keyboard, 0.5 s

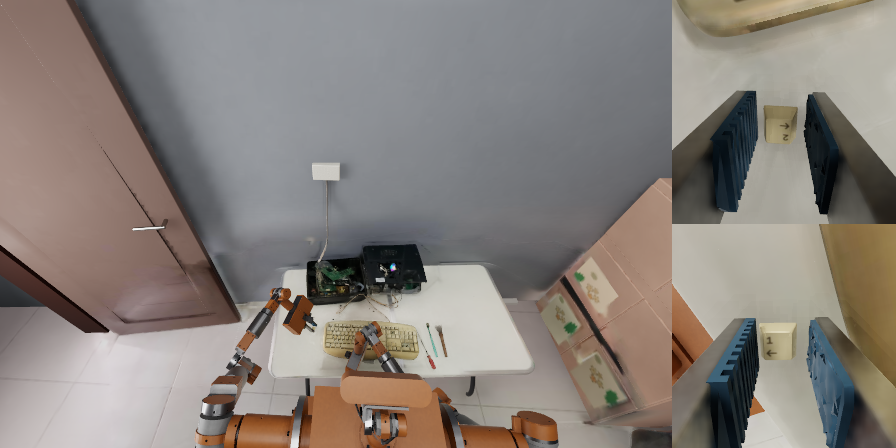R 85 1352 446, 0 100 -1, 44 1 90, 22. L -119 1352 621, 53 83 -15, -35 5 -94, 22. Camera 1374, 0 71 70, 100 0 0

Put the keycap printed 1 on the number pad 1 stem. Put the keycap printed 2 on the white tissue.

R> f1 s1 x16 L> x18
